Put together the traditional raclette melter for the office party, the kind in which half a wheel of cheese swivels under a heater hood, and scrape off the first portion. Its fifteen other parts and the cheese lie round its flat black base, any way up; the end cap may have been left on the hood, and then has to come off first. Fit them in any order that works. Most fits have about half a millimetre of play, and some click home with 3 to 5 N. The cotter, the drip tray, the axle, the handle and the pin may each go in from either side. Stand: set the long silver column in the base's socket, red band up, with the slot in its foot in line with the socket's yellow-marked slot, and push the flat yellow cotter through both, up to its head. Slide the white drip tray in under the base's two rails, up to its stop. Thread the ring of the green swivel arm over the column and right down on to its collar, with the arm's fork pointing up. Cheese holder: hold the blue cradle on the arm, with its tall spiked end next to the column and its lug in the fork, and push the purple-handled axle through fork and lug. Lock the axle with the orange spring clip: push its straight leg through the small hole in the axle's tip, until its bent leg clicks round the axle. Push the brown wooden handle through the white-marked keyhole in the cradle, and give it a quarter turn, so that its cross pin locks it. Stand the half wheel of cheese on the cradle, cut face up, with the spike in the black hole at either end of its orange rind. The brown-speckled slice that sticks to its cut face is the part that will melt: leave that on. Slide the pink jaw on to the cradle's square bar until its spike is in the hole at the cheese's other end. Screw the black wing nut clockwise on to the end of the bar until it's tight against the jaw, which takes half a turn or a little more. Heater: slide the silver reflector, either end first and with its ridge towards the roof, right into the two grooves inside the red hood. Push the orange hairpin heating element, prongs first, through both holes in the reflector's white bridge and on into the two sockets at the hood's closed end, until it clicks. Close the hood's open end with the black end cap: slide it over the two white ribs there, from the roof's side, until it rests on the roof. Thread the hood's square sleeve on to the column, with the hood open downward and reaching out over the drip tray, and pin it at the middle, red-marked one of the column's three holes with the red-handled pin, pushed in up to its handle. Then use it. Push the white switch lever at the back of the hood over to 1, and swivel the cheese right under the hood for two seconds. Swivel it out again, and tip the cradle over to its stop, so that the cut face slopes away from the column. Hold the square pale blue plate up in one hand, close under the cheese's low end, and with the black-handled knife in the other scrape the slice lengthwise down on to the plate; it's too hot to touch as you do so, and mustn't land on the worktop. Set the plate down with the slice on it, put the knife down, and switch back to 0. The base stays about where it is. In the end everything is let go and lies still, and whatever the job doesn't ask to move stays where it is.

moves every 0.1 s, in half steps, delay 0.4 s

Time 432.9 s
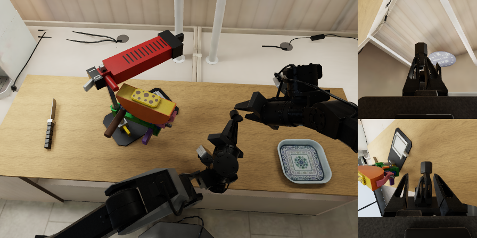C559 R544639344450571549574565480041 L540646343535496594430433523008

L494500506
L496500504
L496500504
L496500504
L496500504
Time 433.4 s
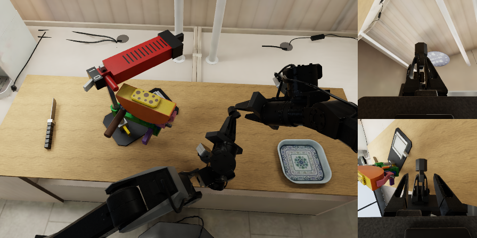C559 R544639344450571549574565480041 L539645344533493594426436521008

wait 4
R493510511498500500500
R485518519
R483522521498500498500
R487516515
R491510513
